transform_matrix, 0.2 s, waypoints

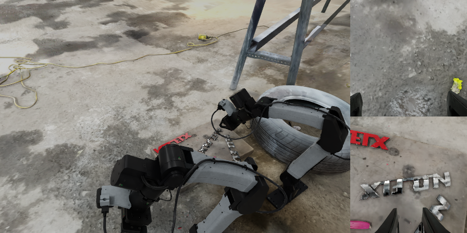R 349 -133 190, 64 12 -76, 25 -97 6, 24. L 91 458 310, 20 53 -83, 94 -35 0, 79. Camera -250 505 916, 66 -41 -63, -53 -85 0
right matrix: 0.725 0.252 0.641 0.349 0.232 -0.966 0.117 -0.133 0.649 0.064 -0.758 0.190; gripper: 0.024
left matrix: 0.288 0.936 0.201 0.091 0.774 -0.351 0.526 0.458 0.563 0.005 -0.826 0.310; gripper: 0.079

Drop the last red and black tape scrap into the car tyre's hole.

right matrix: 0.616 0.472 0.631 0.373 0.368 -0.880 0.300 0.004 0.697 0.047 -0.716 0.140
left matrix: 0.287 0.937 0.198 0.090 0.773 -0.349 0.530 0.458 0.566 0.001 -0.825 0.311; gripper: 0.080
